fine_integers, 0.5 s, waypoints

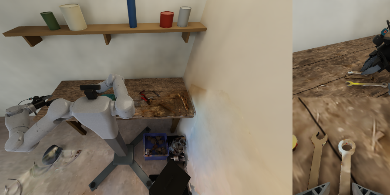R 482 272 15, 37 59 -72, 85 -53 0, 18. L 248 505 215, 84 -47 -26, -48 -88 3, 83. Camera -399 -332 942, 65 0 -76, -1 -100 -2
48155,27157,1501,-22901,-12676,-9333,1802,24804,50497,21545,21949,-5356,16763,8260

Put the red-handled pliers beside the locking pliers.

48166,25154,8253,-23309,-12559,-8916,1791,24804,50497,21545,21949,-5356,16763,8260
